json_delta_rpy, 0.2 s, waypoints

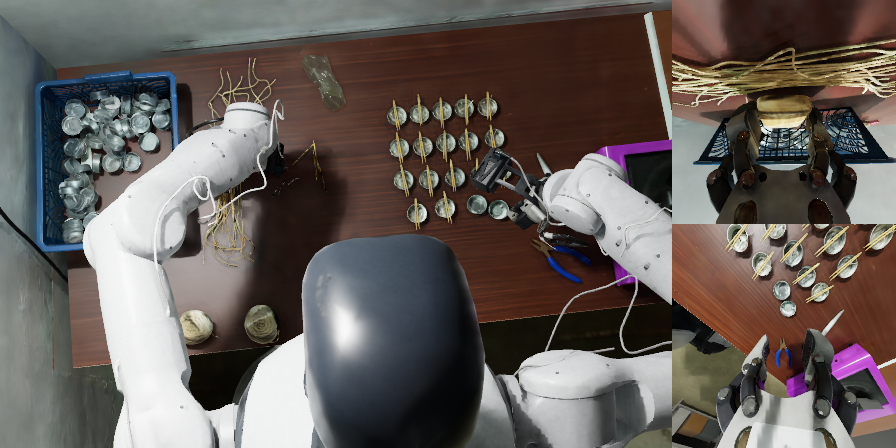R 326 -311 138, 16 20 -97, 77 -64 0, 46. L 474 243 31, 6 40 -91, -99 17 1, 62. Camera 75 36 1562, 17 -2 -99, -11 -99 0

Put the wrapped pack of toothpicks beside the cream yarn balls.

{"right": {"position": {"x": 0.5, "y": -0.9, "z": -0.5}, "rotation": {"roll": -0.1, "pitch": -0.3, "yaw": -0.4}, "grip": 0.38}, "left": {"position": {"x": -1.0, "y": -16.0, "z": 26.1}, "rotation": {"roll": 0.0, "pitch": -0.4, "yaw": -0.2}, "grip": 0.42}}
